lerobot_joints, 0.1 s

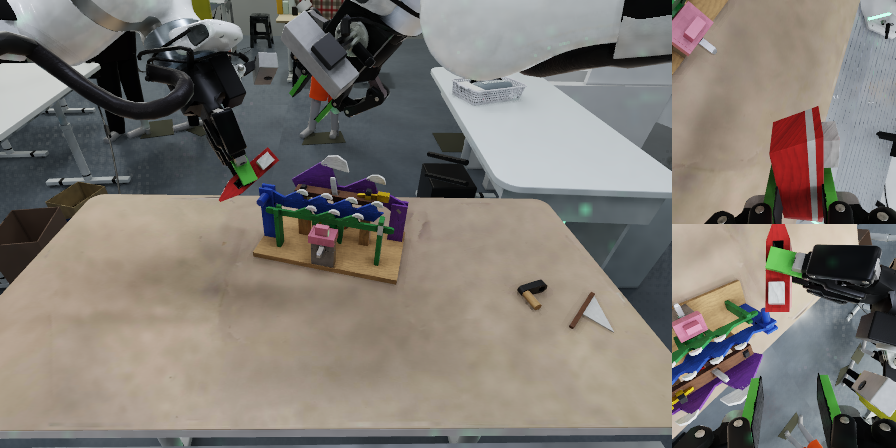R joints 70 -21 -23 -122 -8 145 -101, 436 25 380, 40 51 -76, 30 71 64, 44. L joints 8 0 -26 -105 -33 86 50, 419 128 268, -42 -45 -79, -73 -35 59, 29. Camera -75 5 557, 79 -3 -61, -2 -100 2
{"right_j1.pos": 69.6, "right_j2.pos": -20.7, "right_j3.pos": -23.2, "right_j4.pos": -122.1, "right_j5.pos": -8.4, "right_j6.pos": 144.6, "right_j7.pos": -101.4, "right_grip.pos": 50, "left_j1.pos": 8.3, "left_j2.pos": -0.3, "left_j3.pos": -25.8, "left_j4.pos": -104.8, "left_j5.pos": -32.9, "left_j6.pos": 86.5, "left_j7.pos": 49.7, "left_grip.pos": 33}

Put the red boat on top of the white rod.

{"right_j1.pos": 69.9, "right_j2.pos": -19.8, "right_j3.pos": -23.0, "right_j4.pos": -121.5, "right_j5.pos": -8.5, "right_j6.pos": 144.7, "right_j7.pos": -100.7, "right_grip.pos": 50, "left_j1.pos": 8.7, "left_j2.pos": 1.6, "left_j3.pos": -25.5, "left_j4.pos": -100.8, "left_j5.pos": -33.9, "left_j6.pos": 83.7, "left_j7.pos": 52.6, "left_grip.pos": 0}
